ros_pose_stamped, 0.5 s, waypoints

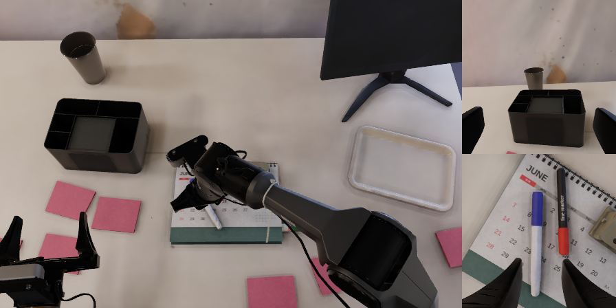R 288 61 92, 17 13 -98, 52 -85 -3, 34. L 186 313 227, 100 10 -1, 10 -99 -11, 100. Camera 4 -4 849, 44 2 -90, 0 -100 -2
right_pose: {position: {x: 0.2879, y: 0.0607, z: 0.0923}, orientation: {x: -0.958, y: -0.267, z: -0.098, w: 0.041}}
right_gripper: {position: 0.0344}
left_pose: {position: {x: 0.1857, y: 0.3133, z: 0.2272}, orientation: {x: -0.711, y: 0.003, z: -0.699, w: 0.071}}
left_gripper: {position: 0.0998}

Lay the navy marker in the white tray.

right_pose: {position: {x: 0.2918, y: 0.0705, z: 0.0889}, orientation: {x: -0.959, y: -0.264, z: -0.095, w: 0.033}}
right_gripper: {position: 0.0333}
